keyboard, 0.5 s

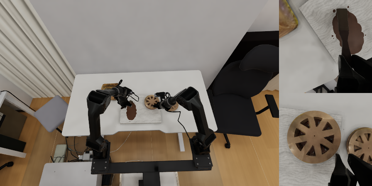R 144 1094 530, -5 91 41, 99 -1 13, 22. L -146 1039 501, -1 100 -2, 86 0 -52, 19. Camera 1166, -2 86 51, 100 3 0

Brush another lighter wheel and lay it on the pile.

R> d52 f5 s5 i1 e13 j1 x1 L> x19
